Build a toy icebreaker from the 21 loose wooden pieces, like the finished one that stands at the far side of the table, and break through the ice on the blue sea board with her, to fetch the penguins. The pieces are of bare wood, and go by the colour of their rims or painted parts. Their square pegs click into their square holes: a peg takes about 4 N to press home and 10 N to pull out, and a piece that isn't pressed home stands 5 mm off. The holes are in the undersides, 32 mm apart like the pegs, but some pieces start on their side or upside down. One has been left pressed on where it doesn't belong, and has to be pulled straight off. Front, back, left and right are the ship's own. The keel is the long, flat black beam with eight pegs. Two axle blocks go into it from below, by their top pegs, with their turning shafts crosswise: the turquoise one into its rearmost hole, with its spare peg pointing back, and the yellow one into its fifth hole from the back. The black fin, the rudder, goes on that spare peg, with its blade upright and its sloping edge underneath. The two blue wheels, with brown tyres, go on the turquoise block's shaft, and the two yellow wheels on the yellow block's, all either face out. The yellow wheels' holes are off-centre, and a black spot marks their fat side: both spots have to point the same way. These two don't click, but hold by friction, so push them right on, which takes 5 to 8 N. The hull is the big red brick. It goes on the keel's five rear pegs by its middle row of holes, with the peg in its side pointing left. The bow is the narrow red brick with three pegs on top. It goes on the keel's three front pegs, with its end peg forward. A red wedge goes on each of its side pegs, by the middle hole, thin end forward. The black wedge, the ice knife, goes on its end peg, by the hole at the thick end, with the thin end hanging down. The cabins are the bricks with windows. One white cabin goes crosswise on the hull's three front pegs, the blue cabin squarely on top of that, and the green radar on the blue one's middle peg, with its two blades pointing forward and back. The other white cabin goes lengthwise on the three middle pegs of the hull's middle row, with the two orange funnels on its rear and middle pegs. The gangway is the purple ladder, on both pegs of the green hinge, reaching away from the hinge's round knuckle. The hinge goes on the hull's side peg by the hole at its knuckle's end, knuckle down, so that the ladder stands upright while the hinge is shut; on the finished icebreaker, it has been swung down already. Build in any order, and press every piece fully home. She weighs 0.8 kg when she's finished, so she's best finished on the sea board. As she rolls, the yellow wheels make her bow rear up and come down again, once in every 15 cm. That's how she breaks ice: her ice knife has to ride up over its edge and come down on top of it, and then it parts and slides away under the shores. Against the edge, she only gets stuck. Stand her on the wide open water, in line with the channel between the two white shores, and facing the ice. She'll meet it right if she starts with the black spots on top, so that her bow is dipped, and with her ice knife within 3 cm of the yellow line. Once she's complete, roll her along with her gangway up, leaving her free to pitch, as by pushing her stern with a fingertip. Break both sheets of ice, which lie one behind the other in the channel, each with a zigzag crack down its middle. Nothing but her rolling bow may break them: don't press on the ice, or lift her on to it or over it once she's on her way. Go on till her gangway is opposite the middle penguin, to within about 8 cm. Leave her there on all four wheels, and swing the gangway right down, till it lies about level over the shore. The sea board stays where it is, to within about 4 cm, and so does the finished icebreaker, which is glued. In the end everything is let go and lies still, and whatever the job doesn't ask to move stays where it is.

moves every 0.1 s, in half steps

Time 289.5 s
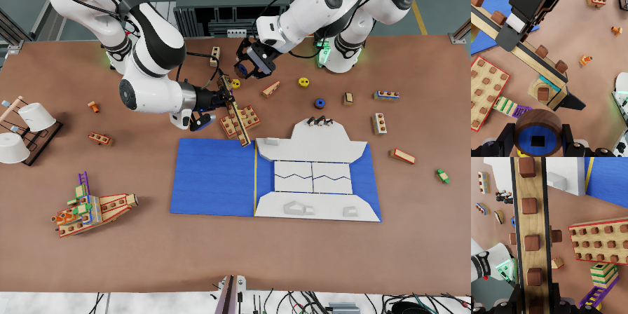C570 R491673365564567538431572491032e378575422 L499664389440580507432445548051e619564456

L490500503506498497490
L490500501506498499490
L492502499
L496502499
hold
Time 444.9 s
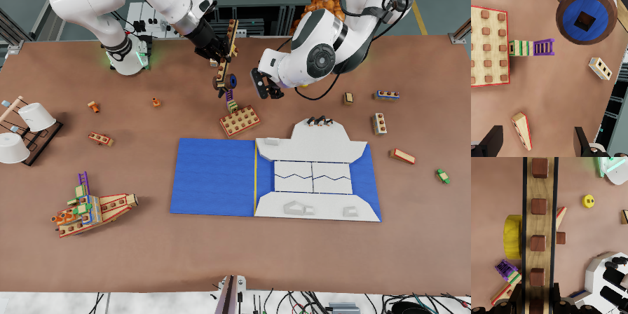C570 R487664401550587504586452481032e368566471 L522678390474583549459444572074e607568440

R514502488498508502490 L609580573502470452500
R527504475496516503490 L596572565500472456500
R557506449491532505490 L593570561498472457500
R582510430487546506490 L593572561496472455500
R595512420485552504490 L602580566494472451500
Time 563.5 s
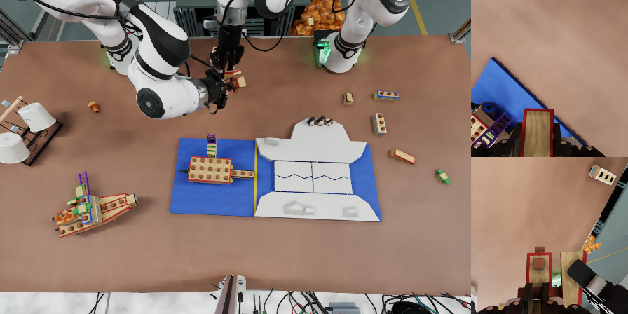C570 R488668377543567560470447580013e372582408 L486670389486594468576531557032e601567449

R499496504 L513506496
R499496504 L513506496
R499496504 L512504498
R499496506 L512504498
R499496506 L512504498
R499496506 L512504498
R499496506 L512504498
R499496506 L512504498
R499496506 L512504498
R499496504 L512504498
R499496504 L510500503
R499496504 L505494509
R499496504 L500490516
R499496504 L495484522
L495480524
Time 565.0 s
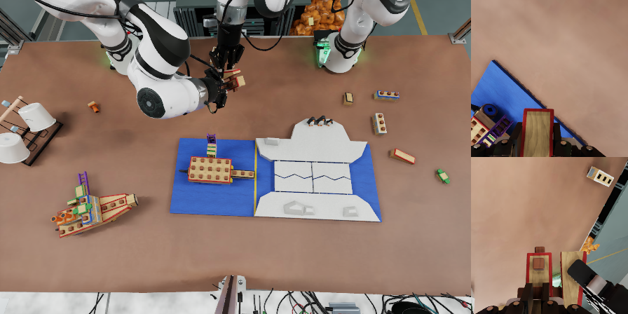C570 R488668378542567561469447579013e372582408 L485670391485594468577531556032e601567449

R504498497 L495478524
R505500493 L495480520
R505502491 L498482516
R505502491 L496482516
R505502491 L496482516
R505502491 L496482516
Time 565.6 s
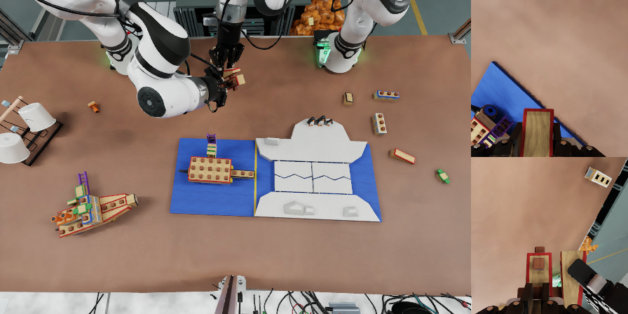C570 R488667378542567562469447579013e372582409 L485669391486594468577531556032e602567450

R505504491 L496482516
R503506492 L494484515
R501508492 L490484515
R501508492 L488486513
R501508492 L493490509
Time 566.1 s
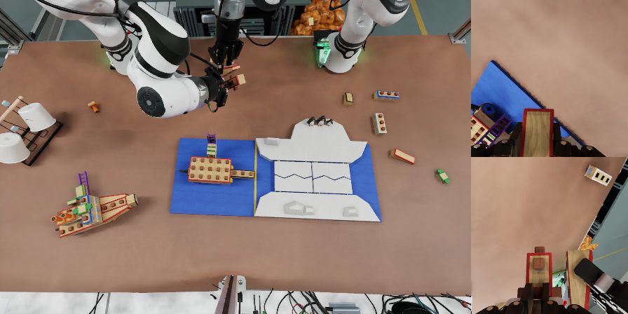C570 R488667378542566562469447579013e372582409 L485668393488594468576530557032e602567450

R501508492 L497496504
R501508494
R501508494
R499508496
R498506498
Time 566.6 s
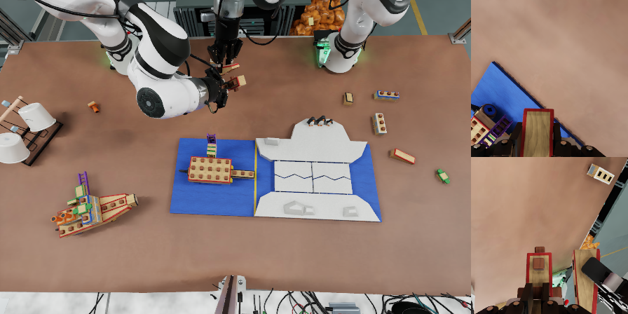C570 R489667377543566561469447579013e372582408 L485667393487594468576530558032e602567450

R498504500
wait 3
L508502499500502502490
L514504498497506504490
L517510490498506502490
L516514484497506504490
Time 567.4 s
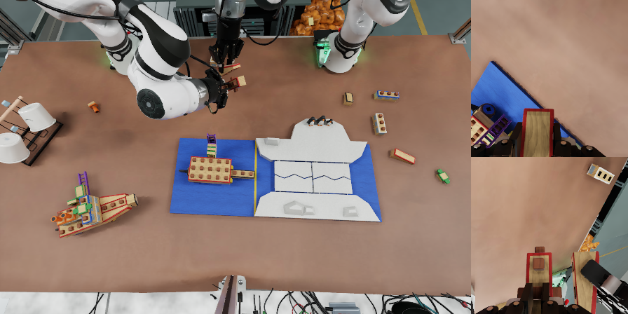C570 R489668377543566561469447579013e372583408 L486668393487594468576530558032e602567450

L512512483
L506508485498506502490
L501504490498506502490
L499502492498506502490
L499502494498506502490
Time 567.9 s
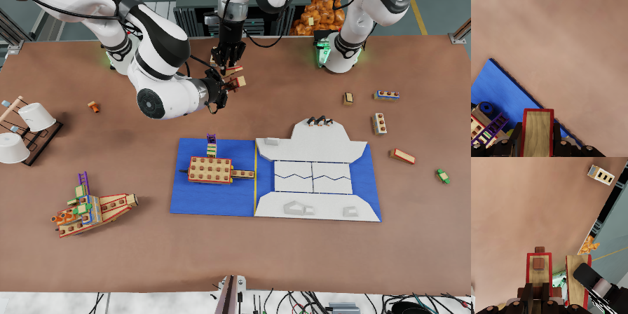C570 R488668377543566561469447579013e372583408 L487669392487594468576530558032e603567450

L499502494498506502490
L499502494498506502490
L501500494
hold
hold
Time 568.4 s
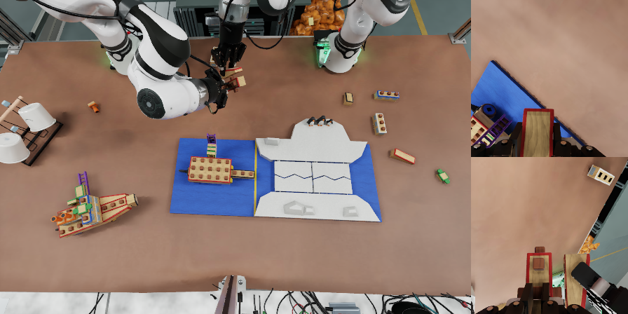C570 R488668377543566561469447579013e372583408 L487669392485594468577531556032e603567450

hold
hold
hold
hold
hold
hold
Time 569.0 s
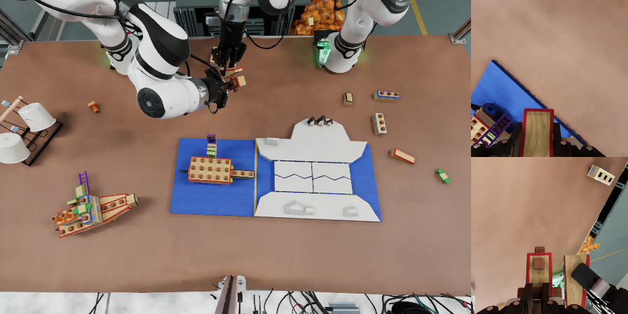C570 R489668377543567561469447579013e372583408 L487669391485593467577532555032e604567450

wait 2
L498504498
L499504496500496498490
L501506494
L501508492
L501510490
L502512488
L502512486
L502514486
L500514488
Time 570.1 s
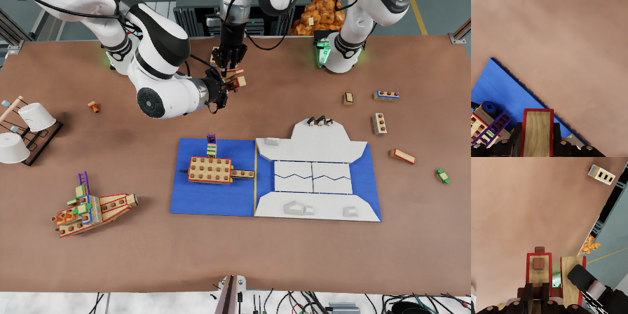C570 R489668377543567561470447579013e372583408 L488669390485593467577532556032e604567450

L499512490
L499512490
L499512490
L499512490
L499512490
L499512490
R497500504 L499512492
R497500504 L499510492
R499498506 L499508494
R499496506 L501506494
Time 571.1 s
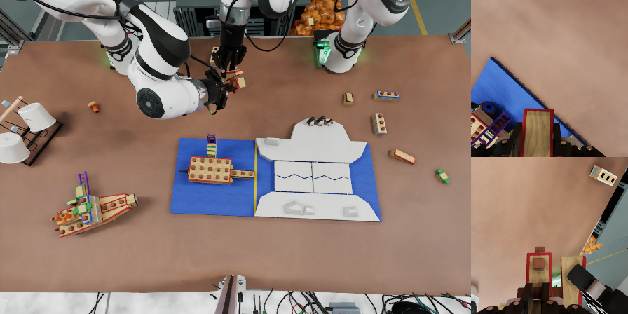C570 R488668376543567560470448580013e372583408 L488670390485593467577532556032e603567450

R501494506 L501504494
R501494506 L501504494
R501494506 L501504494
R501494506 L501504494
R501494506 L501504494
R501494506 L501504494
R501494506 L501504494
R501494506 L501504494
R501494506 L501504494
R501494506 L500498500
R501494506 L497494508
R501494506 L494488515
R501494506 L493482521
R504494503 L493480525
R504494499 L495476526
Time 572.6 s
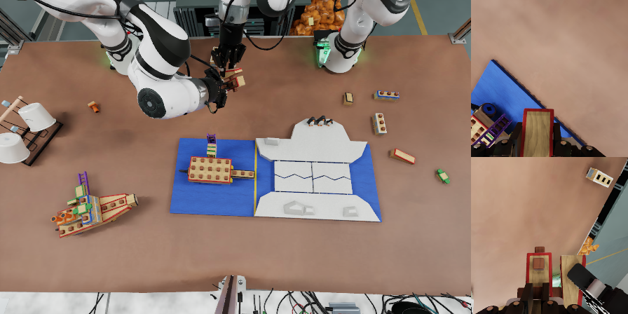C570 R488668378542567562469446579013e372583408 L487670391485593467576532556032e603567450

R505496495 L497478522
R503498492 L498480518
R501502490 L498480518
R501502490 L498480518
R501504490 L498480518
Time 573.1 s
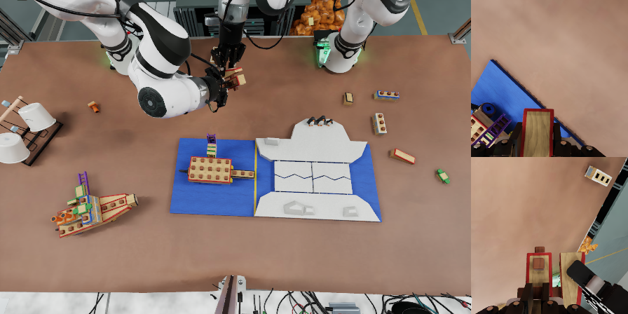C570 R488667378542566562469446578013e372582408 L487670392486593467576532557032e603567450

R499504492 L496480518
R499506492 L496482518
R499506492 L494484517
R499506492 L496488514
R499506492 L499492510
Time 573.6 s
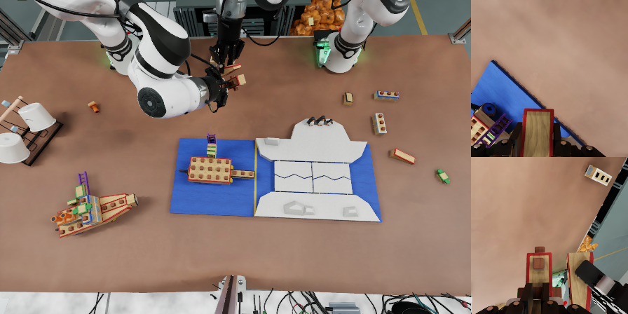C570 R488667378542566562469446578013e372582408 L486668393487593467577531557032e603567450

R499506492 L503494504
R501506494 L504496503
R501504496 L506498501
L504500501
L504502501
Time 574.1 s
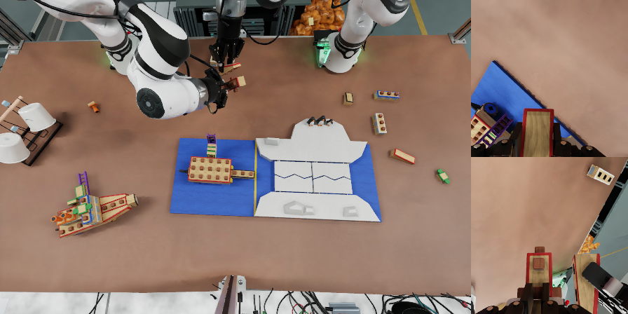C570 R488667377543567561470447579013e372583408 L486667394486593467576531556032e603567451

L504502503
L504504503
R500504502 L504504503
L504504503
L504502501
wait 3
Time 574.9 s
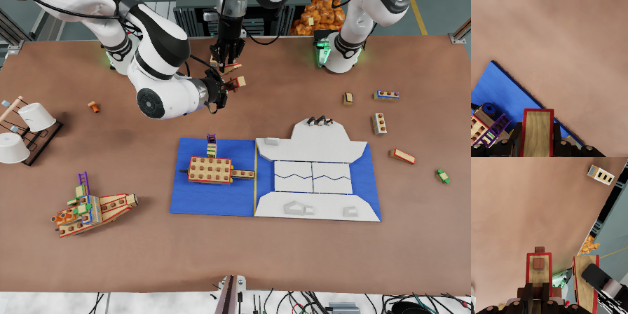C570 R488668377543567561470447579013e372583408 L486667394487594467576531557032e603567451

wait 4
L497506496500504502490
L495510491499504504490
L498514486499504504490
L501516480
L500512484
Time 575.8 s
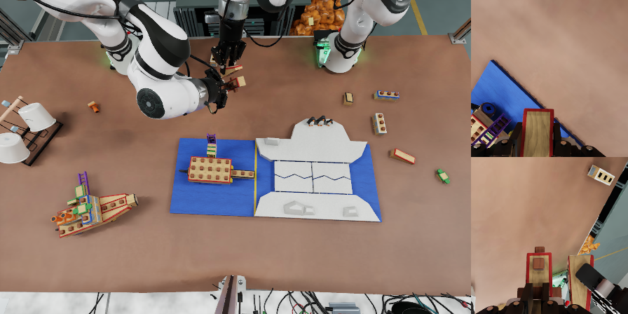C570 R488668377543567561470447579013e372583408 L487668393485593468576532557032e604567451

L498508488
L493504493
L492502497
L492502497
L492502497
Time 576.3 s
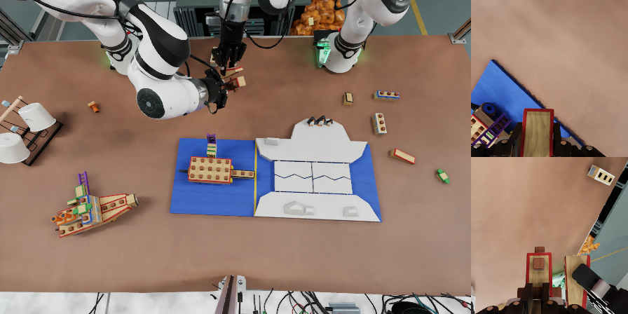C570 R488668377543567561470447579013e372583408 L487669392485593468576532556032e604567450

L494504497
L496504497
L496504497
L496504497
L496502497
L496502497
L496502497
L496502499
L496502499
L496502499
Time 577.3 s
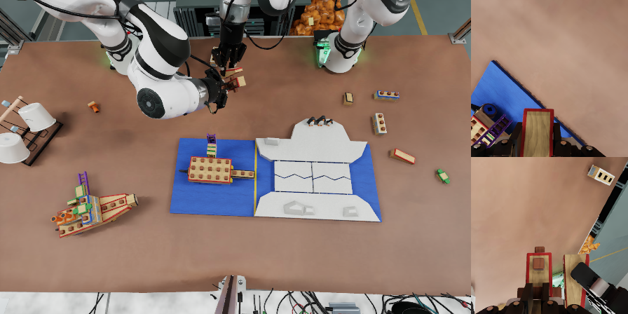C570 R488668377543567561469447579012e372583408 L487669392484593468577532556032e604567450

hold
L496498497
L496498497
L498496500
L499498496
L499500494
L501502492
L501504492
L501506490
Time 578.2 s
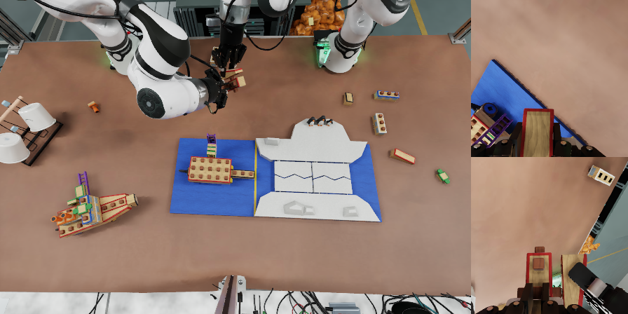C570 R488668377543567561469447579012e372583408 L487670391484593467577532556032e603567450

L503508490
L504508488
L506508489
L505508491
R499498504 L507506491
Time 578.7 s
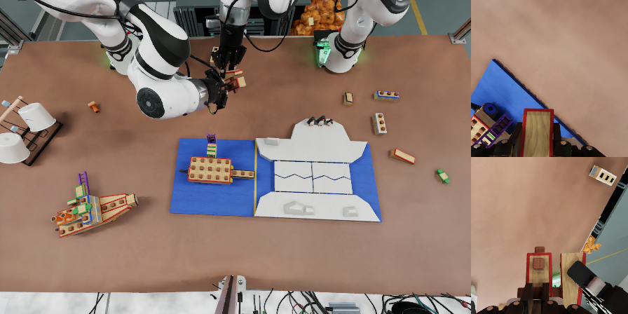C570 R488668377543567560470448580013e372583408 L487670390484593467576533556032e603567450

R499498504 L507506491
R499498504 L507504493
R499498504 L505502495
L504500497
L504500497
L504500499
L504500499
L504500499
L504500499
L504498499
L504498499
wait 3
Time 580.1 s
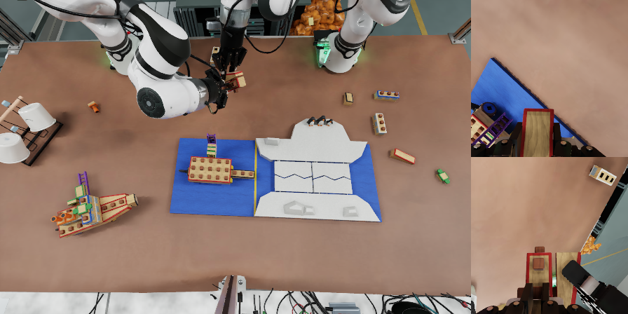C570 R489668377543567561470448580013e372583408 L487671389484593467577532555032e603567449

L507504493
L510510485
L513514478498502498490
R499498504 L516518472
R501496504 L518516474
